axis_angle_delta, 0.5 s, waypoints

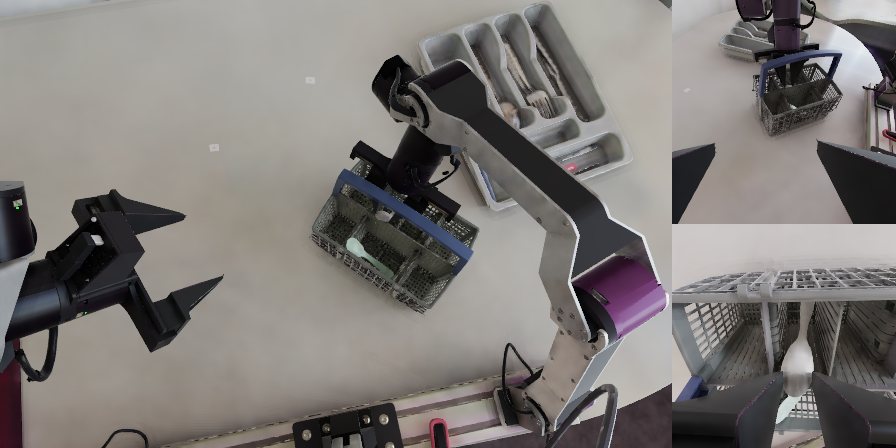R 319 -122 127, -26 28 -92, -72 -69 -1, 24. L 273 125 293, 28 -65 -70, -92 -40 1, 87. Camera 151 -11 761, 25 -5 -97, -19 -98 0

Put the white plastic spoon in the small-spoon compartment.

right position: 0.0 -0.2 -0.2; rotation: 0.42 0.38 -0.82 0.2; gripper: 1.1
left position: 0.0 0.0 0.0; rotation: 0.07 0.29 0.96 0.1
